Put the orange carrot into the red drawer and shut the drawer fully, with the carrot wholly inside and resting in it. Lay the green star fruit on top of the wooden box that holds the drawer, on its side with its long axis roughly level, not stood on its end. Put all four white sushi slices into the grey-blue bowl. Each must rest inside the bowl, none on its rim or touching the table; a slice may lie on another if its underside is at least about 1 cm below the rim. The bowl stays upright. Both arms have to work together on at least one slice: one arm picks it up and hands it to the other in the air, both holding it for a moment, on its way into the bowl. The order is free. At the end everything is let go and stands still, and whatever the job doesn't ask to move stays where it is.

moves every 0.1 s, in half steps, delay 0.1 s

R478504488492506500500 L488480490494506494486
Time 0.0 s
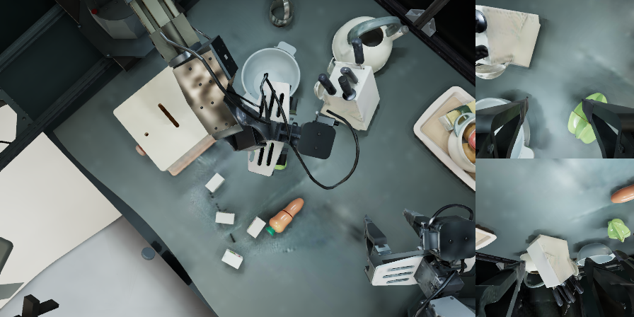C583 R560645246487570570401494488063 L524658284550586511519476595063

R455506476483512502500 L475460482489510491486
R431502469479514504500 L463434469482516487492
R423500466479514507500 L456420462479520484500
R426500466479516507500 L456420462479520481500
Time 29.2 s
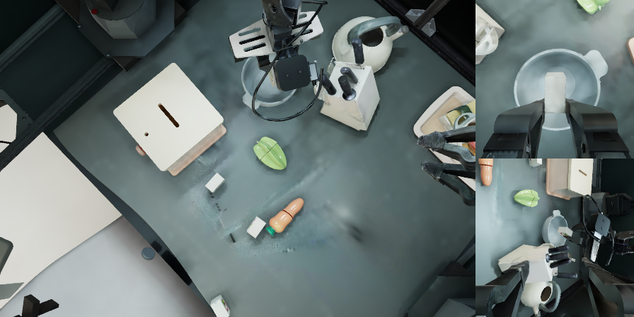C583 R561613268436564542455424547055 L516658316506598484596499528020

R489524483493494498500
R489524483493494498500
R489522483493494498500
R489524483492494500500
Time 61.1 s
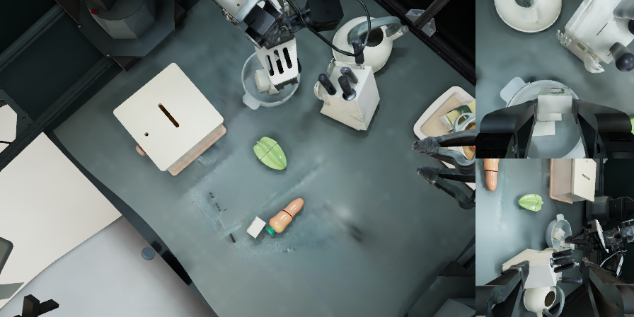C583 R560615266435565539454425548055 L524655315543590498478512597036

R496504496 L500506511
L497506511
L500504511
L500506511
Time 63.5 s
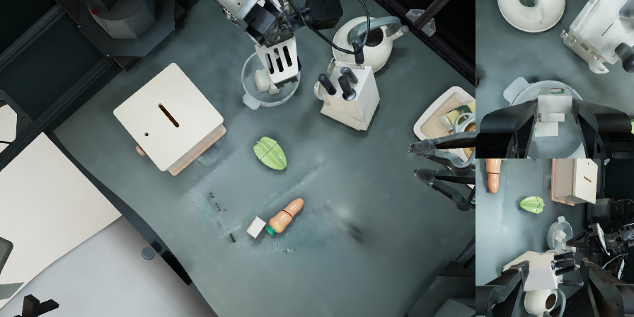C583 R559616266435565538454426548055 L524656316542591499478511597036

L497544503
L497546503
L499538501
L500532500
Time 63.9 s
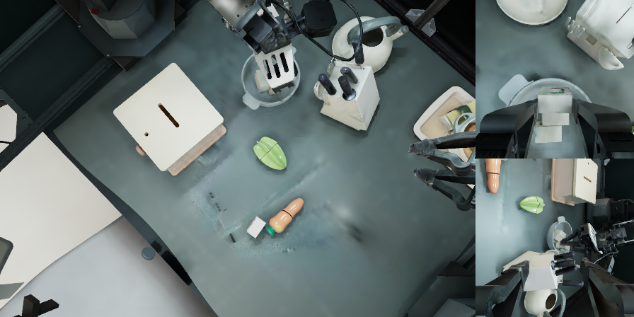C583 R559616266435565538454426548055 L523663316542591499478511597036

L501520501500500500514
L500510503500500500510
L500502500499500501508
hold
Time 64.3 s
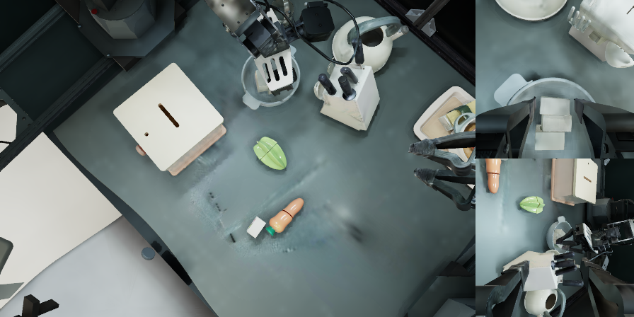C583 R559616266435565538454426548055 L524666316542591499478512597045

hold
hold
L500474500
L500448500
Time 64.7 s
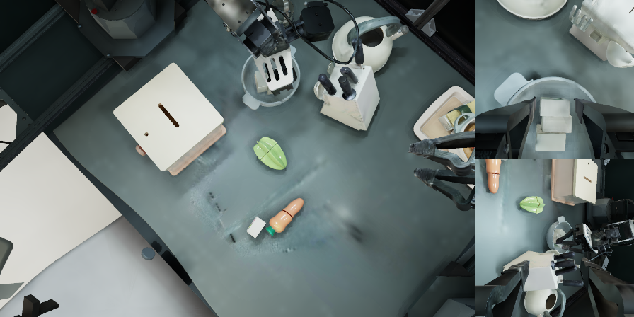C583 R559616266435565538454426548055 L523667316541591499478511597045

L494430467503512503518
L486428436503522506518
L479450412504530510510
L481468402503532511500
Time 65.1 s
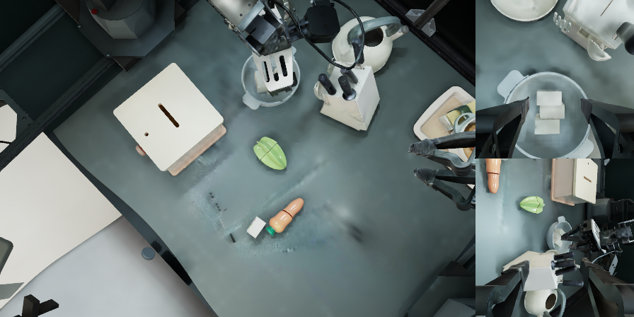C583 R559616266435565538454426548055 L521659312537593499485507599061

L485484420503526509500
L492492422504526510500
L496496415505528511500
L498494419503526511500
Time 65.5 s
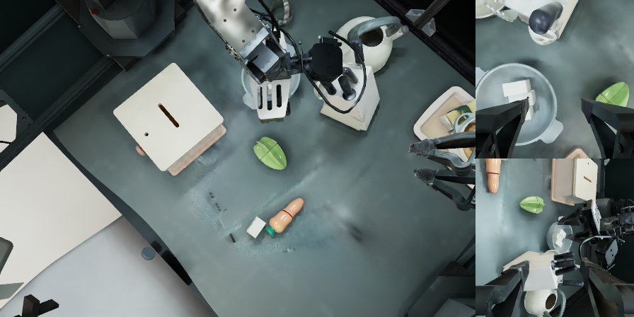C583 R559616266435565538454426548055 L519657299530595497501503600062

L500496417503526511500
L508492412503526511500
L509494414503526509500
L511492410503526509500
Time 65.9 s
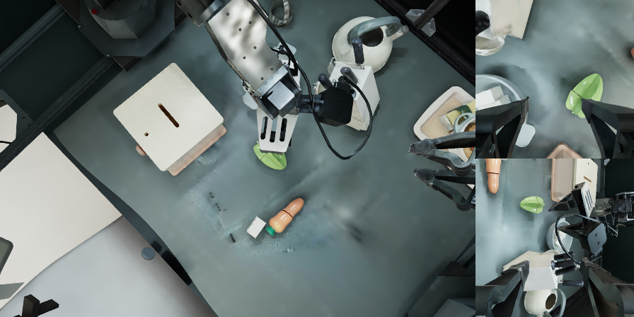C583 R559616266435565538454426548055 L519658286521598496517500599062

L512492408503528509500
L511490410501526510500
L511490410503526511500
L511488407503526511500
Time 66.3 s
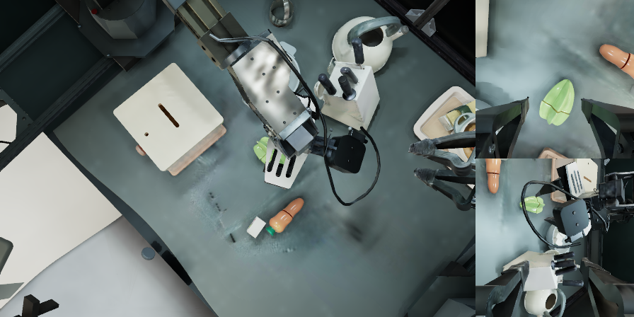C583 R559616266435565538454426548055 L522659273514599497532499595062

L508488407503528509500
L506484405503528509500
L504482408503526509500
L502480418501522507500
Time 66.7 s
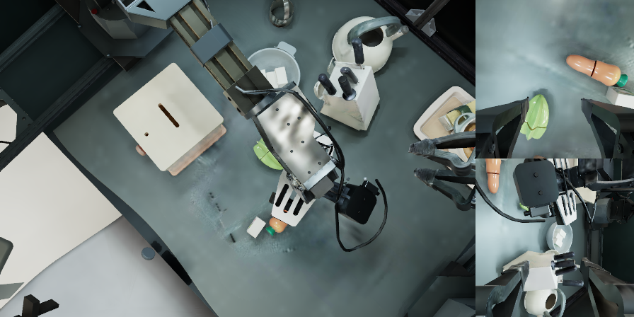C583 R559616266435565538454426548055 L524659259506600499547498588062

L501480435498516504500
L497480445497514503500
L494480450497512503500
L491480453497512503500
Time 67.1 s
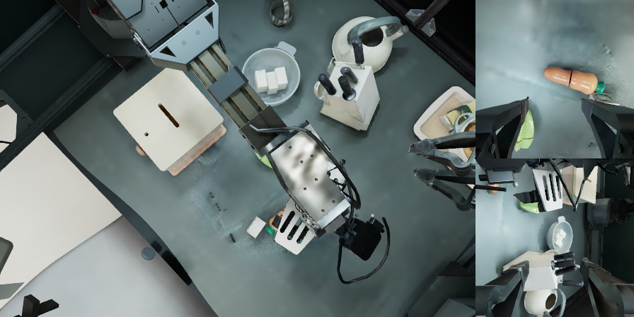C583 R559616266435565538454426548055 L525660250501600501555499584062

L491480459497510500500
L491480467497508500500
L489482474496506498500
L485484478496504498500
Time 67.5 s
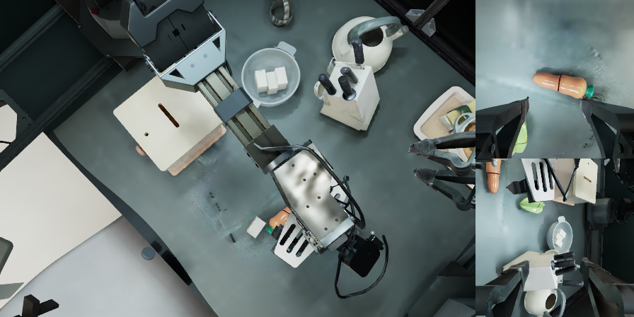C583 R559616266435565538454426548055 L525661245499600502558499581062

L482482478494504497500
L478486477494504497500
L481486480
L486480486
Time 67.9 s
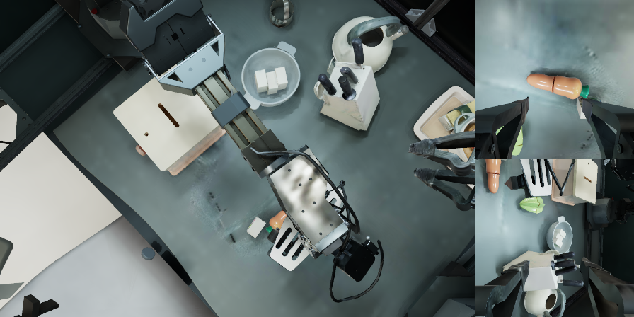C583 R559616266435565538454426548055 L523662244499600502559499580062

L489476488
L493476490
L492474488
L492474488
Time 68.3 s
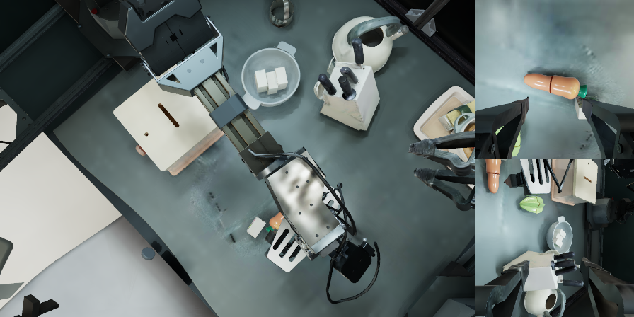C583 R559616266435565538454426548055 L523663243499600502560499580062

L493474490
L492474488
L492474488
L493472490
L493472487
L495470489
L493472490
L493472487
L493472487
L492474488
L495472489
L495470489
L493470487
L492474488
L493472487
L495472489
L493470487
L493474487
L493470487
L493472490
L496472490
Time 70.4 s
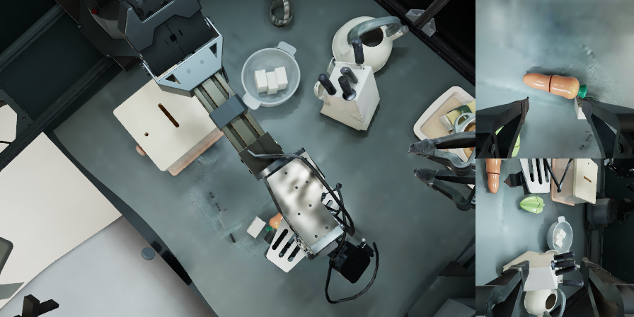C583 R559616266435565538454426548055 L522663243498600502560499580062

L496472490
L497472491
L472474482496500487500
L445476475498498477500
L426482466498500469500
L417490463497504465500
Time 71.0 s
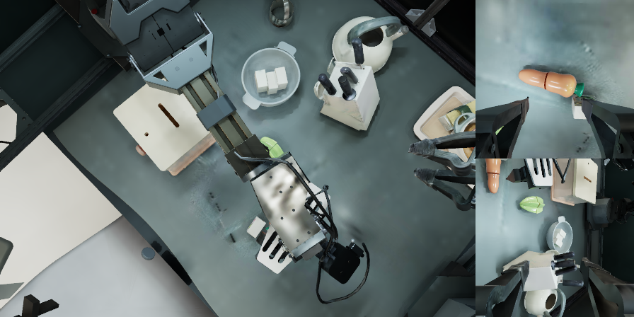C583 R559616266435565538454426548055 L518664242505600504558494581062

L427498470496502467500
L457512481496502476500
L482526490498500483500
L503524497496500490500
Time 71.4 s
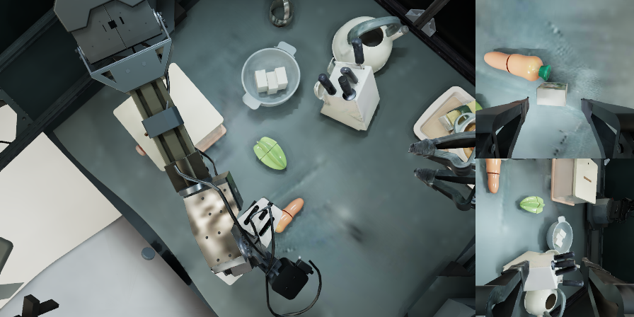C583 R559616266435565538454426548055 L506669237521598504558485580062

L511522500497498494500
L506514500497500497460
L504506502499498499460
L501500501499498499460
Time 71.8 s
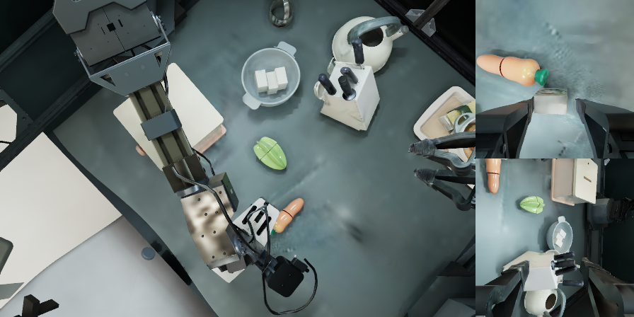C583 R559616266435565538454426548055 L507673237524597503557484580042

L501498501501498499465
L503498503501498499465
L501498501499498499465
L501472501
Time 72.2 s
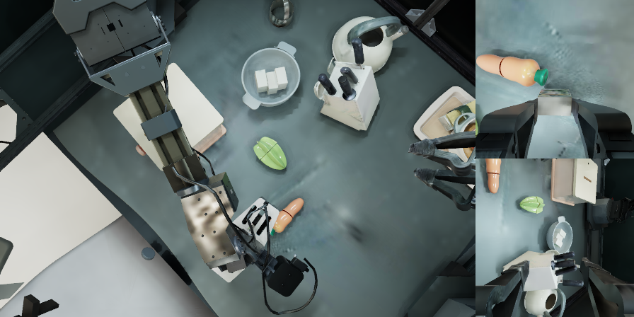C583 R559616266435565538454426548055 L507673237524597503557484580036

L498446504501500499490
L499434531501506499490
L503424550500512497490
L504428562499514496490
L508444575502516496490
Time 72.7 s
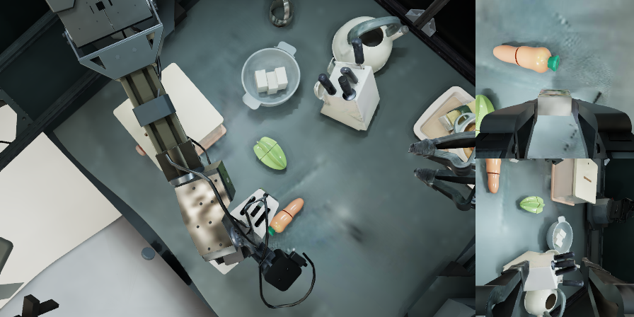C583 R559616266435565538453426548055 L505667243523597505561481577036

L512452579503516497490
L509458582504518496490
L509468555502510496490
L509470555502512496490
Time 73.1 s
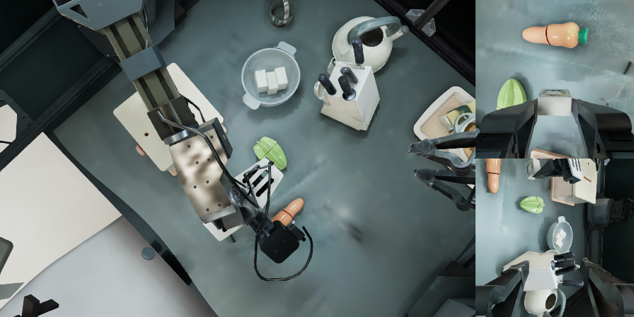C583 R559616266435565538453426548055 L506662256524597507568478570036

L507470565503518497490
L508466581504520496490
L510472557502512496490
L509476558503512497490
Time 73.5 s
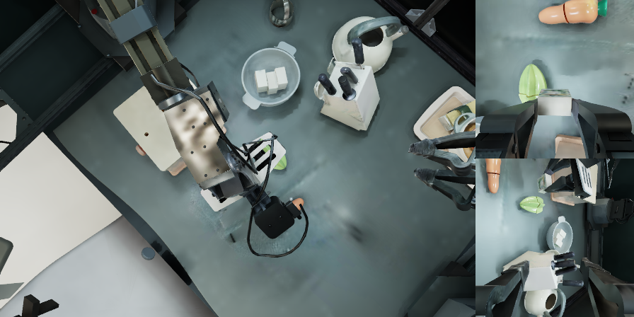C583 R559616266435565538453426548055 L507659267526596507575475561036

L507478568506518497490
L511476581506522497490
L510480560503514497490
L509482558504514496490
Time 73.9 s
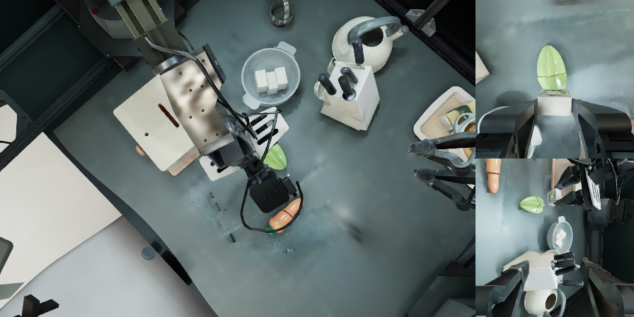C583 R559616266435565538453426548055 L508657279527596508581473552036

L507482568506518497490
L509478582507522496490
L509482558503512497490
L509486558503514497490
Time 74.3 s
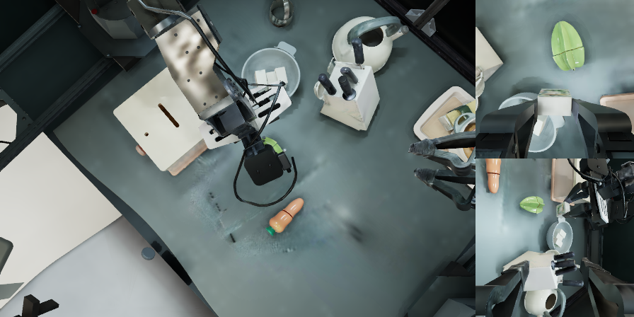C583 R559616266435565538453426548055 L509654290529595509586470541036

L508488567506520497490
L511486584509522497490
L510490560506512497490
L510494560506512497490
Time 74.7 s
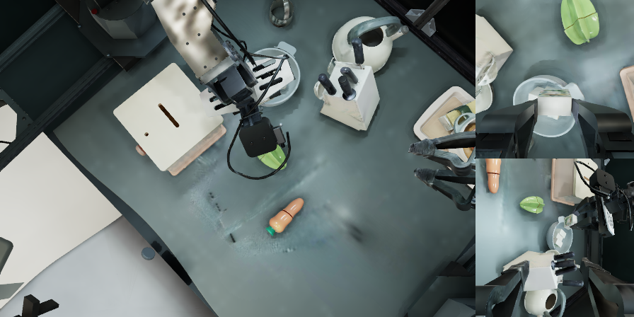C583 R559616266435565538453426548055 L510652301531595509590468529036

L510496565507518499490
L514494575506520497490
L513496560504512499490
L509500547504510499490
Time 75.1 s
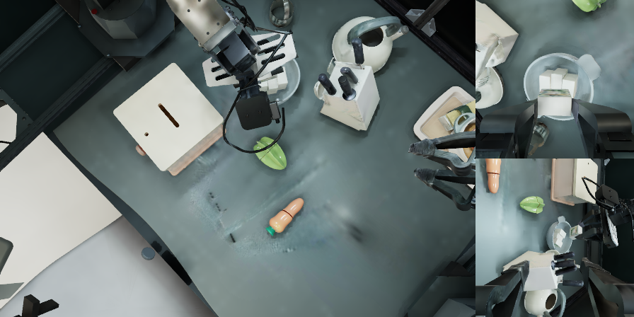C583 R559616266435565538453426548055 L512651312533594510592466518036

L506502541504510499490
L506504538504510499490
L506502533501508499490
L504504527501506499490
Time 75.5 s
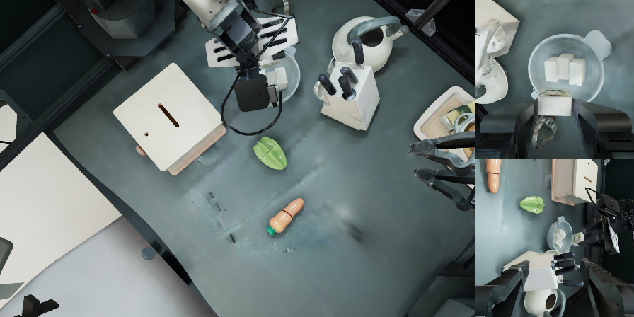C583 R559616266435565538453426548055 L513652319534593510593465510036

L501504518
L500510511
L500514508
L501516510
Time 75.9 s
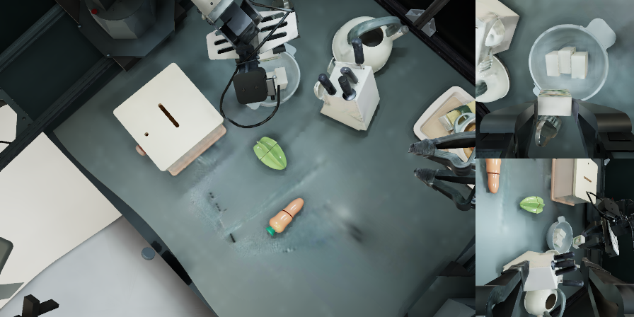C583 R559616266435565538453426548055 L514652321535593510593464508036

L498520510501502501490
L500518508
L498514507
L497512506
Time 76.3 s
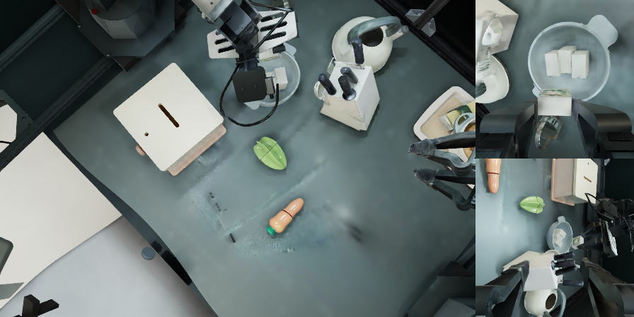C583 R559616266435565538453426548055 L514654322536593509593463507036

L497512506
L498510504
L498510504
L497510506
L498510504
L497510506
L498510504
L498508504
L498510504
L498508504
L498510504
L498510504
L498508504
L498510504
L498508504
L497510506
L498508504
L498510504
L498510504
L498508504
L498508504
L498510504
L498508504
L501530504
L503550506
L503554506
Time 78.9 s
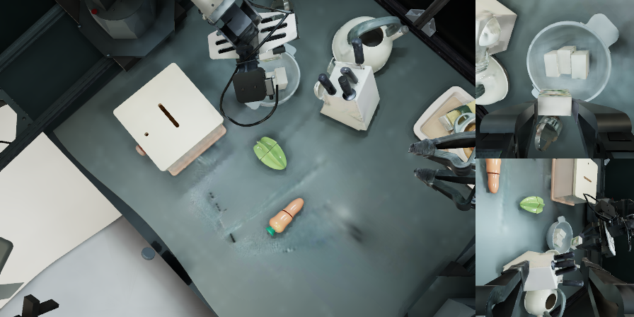C583 R559616266435565538453426548055 L515656322536593509593463506036

L500550506
L498534507501496501514
L497520506501498501510
L496512507503498503508
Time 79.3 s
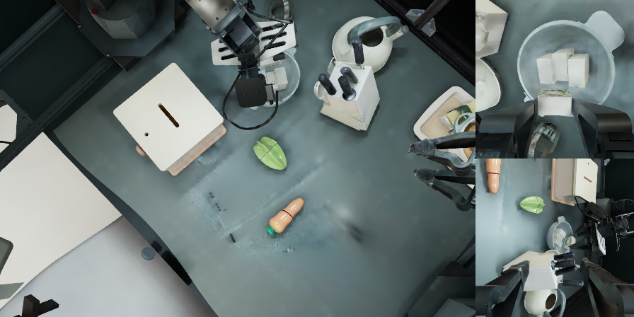C583 R559616266435565538453426548055 L515662322536593509593463506041

L496510504
L496510504
L496510504
L497484503
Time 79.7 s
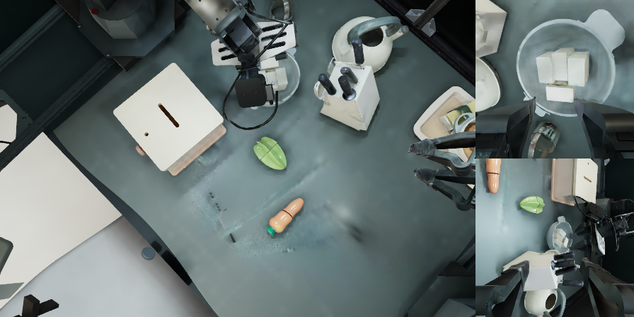C583 R559616266435565538453426548055 L515662322536593510593463506045

L497460503
L504434493497492503518
L513420482493488501518
L507446461490476507510
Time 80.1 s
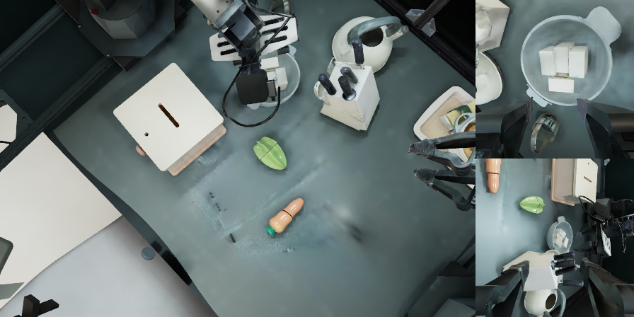C583 R559616266435565538453426548055 L515656323533594512594466508056

L497474442487470512500
L490498429487466515500
L488504423488466517500
L488506421487466515500
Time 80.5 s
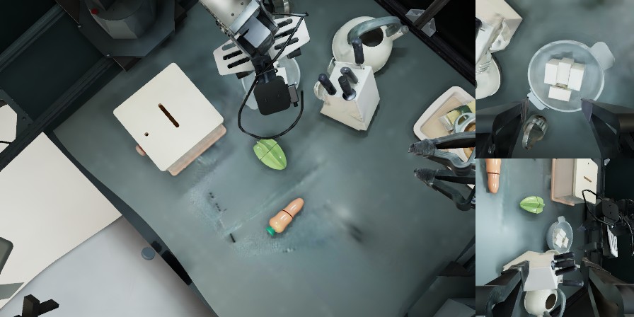C583 R559616266435565538453426548055 L514652315524596511592474528062

L488506423487464515500
L489508425487464515500
L489510428488464517500
L492512430487466518500
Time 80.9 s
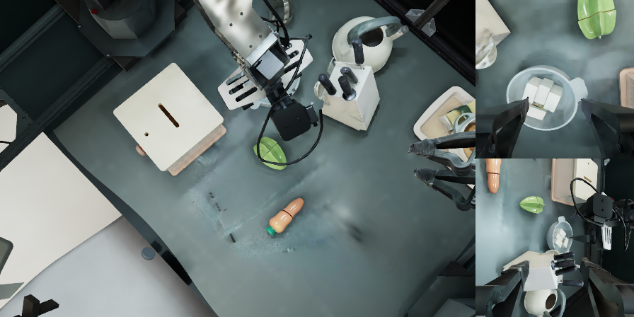C583 R559616266435565538453426548055 L512653303512599508585485550062

L494512436487468515500
L497508453490478510500
L499508462493486507500
L501508463494488506500
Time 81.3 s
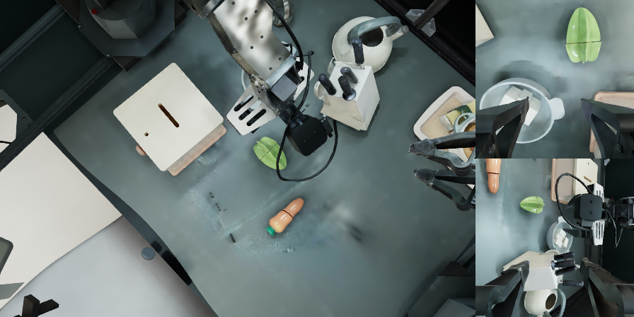C583 R559616266435565538453426548055 L511656294503600503576496565062

L501508466496490504500
L502504470494492503500
L501502477
L503502480
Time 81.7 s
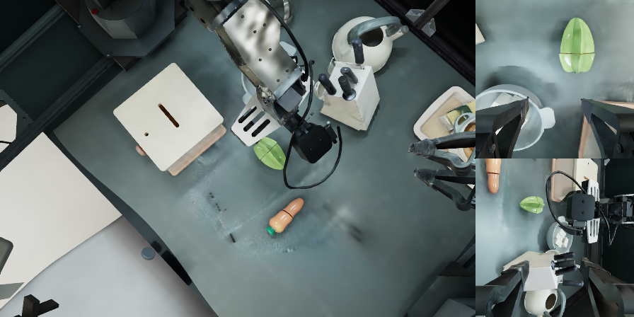C583 R559616266435565538453426548055 L511658291500600502572499570062

L505502479
L503504477499498499500
L503504475
L502500479
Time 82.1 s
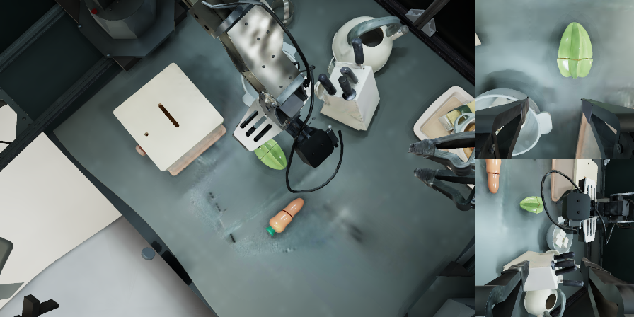C583 R559616266435565538453426548055 L512659289499600502571500571062

L503496483
L502496487
L502494490
L502496490
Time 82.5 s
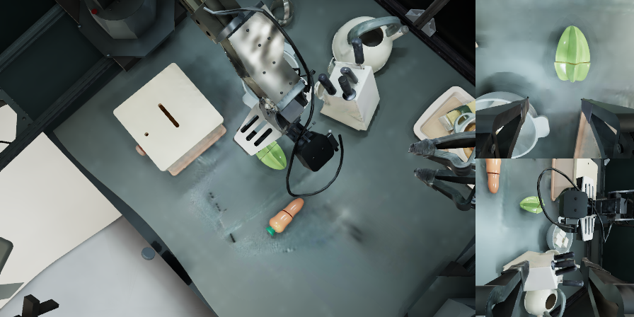C583 R559616266435565538453426548055 L512660287499600502571500571062

L502496490
L500496492
L502496490
L500496492
L502494490
L502494490
L500496492
L502494490
L502496490
L500496492
L500496492
L500496492
L500496492
L502494490
L500496492
L499496493
L500498497
L502496496
L502496496
L503496497
L500498497
L508506473
L512514452
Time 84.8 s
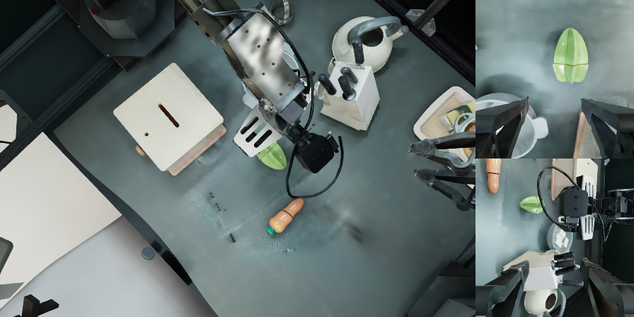C583 R559616266435565538453426548055 L512660286500600501571499571062

L516530438
L517542434
L512532452
L506536475
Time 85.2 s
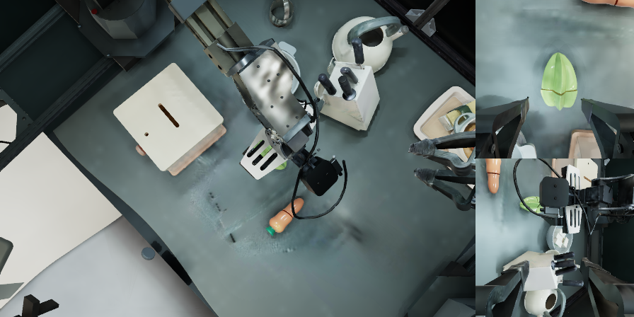C583 R559616266435565538453426548055 L515666277499600501571499571062

L503544489
L503544494
L497542500
L496526504500500500460
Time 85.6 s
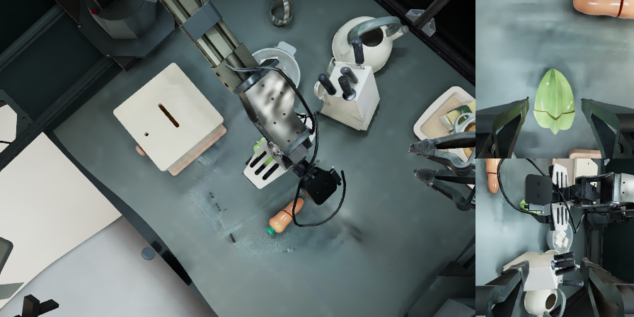C583 R559616266435565538453426548055 L516672274500600500571500571062

L496512504499500501460
L496504504500500500460
L496502504500498500460
L496504504501500501460
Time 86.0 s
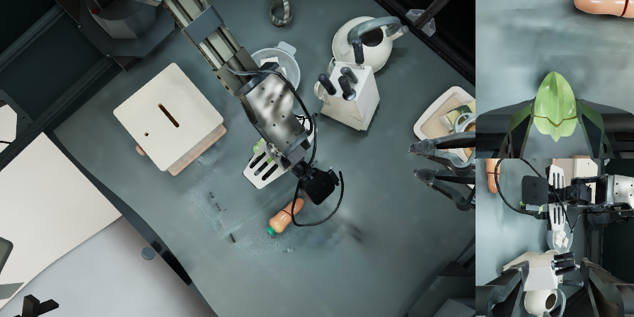C583 R559616266435565538453426548055 L516674274501600500571500571043

L496504504501500501460
L494478506
L491452508
L473418509500514500490
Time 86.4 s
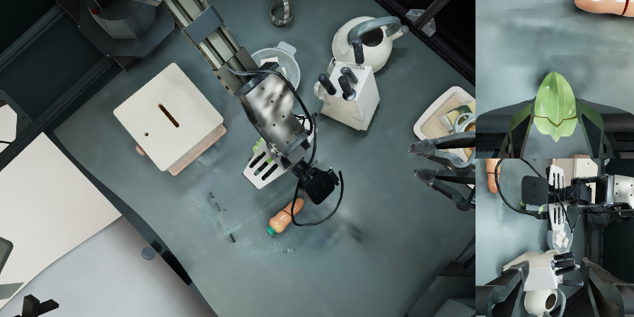C583 R559616266435565538453426548055 L515674275499600501571500571043

L460390505496528498490
L443386507496540498490
L433394511497542500490
L430402514499544499490
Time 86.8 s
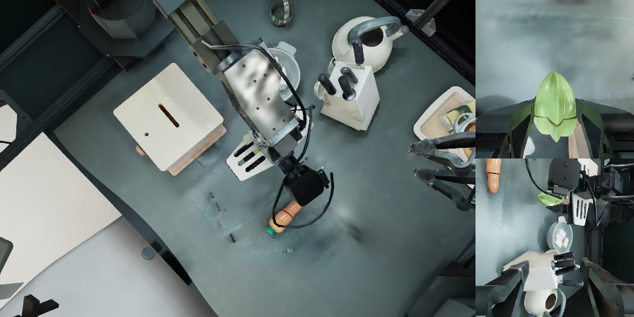C583 R559616266435565538453426548055 L509659276499600501581500558043

L429406515499544499490
L426418521497544500490
L424428525499544501490
L424446531499542501490
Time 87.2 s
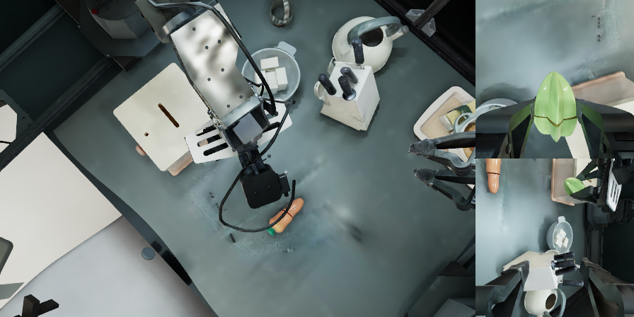C583 R559616266435565538453426548055 L497644279500600501594500534043

L421460534500542500490
L443476527500530500490
L441486528500530500490
L436492537500532500490
